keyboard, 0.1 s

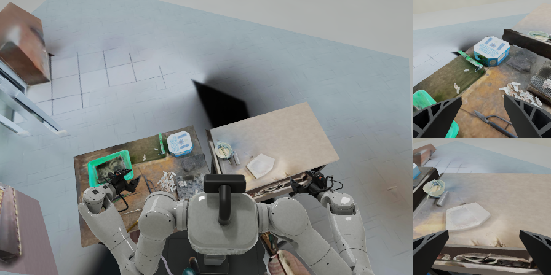R 453 1151 439, -33 57 75, 92 3 39, 89. L -345 1156 458, 40 59 70, 85 5 -52, 61. Camera 1347, 0 87 50, 100 0 0

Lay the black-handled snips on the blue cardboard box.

L> d3 f8 w1 e7 j3 x1
